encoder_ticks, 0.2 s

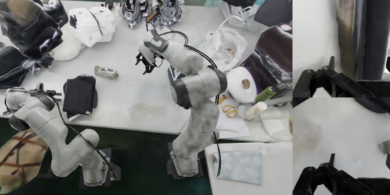R joints 20 10 -10 -110 42 111 44, 545 -48 288, -15 59 -80, 82 52 23, 87. L joints 47 66 4 -61 -43 75 -127, 513 611 58, 7 -89 -44, 4 -44 90, 88. Camera -182 -46 1159, 49 -3 -87, -9 -100 -2
2280,2166,1938,793,2523,3312,2550,87,2579,2801,2089,1359,1555,2906,608,88

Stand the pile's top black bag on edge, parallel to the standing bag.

2303,2170,1958,757,2577,3377,2595,87,2579,2801,2089,1359,1555,2906,608,88
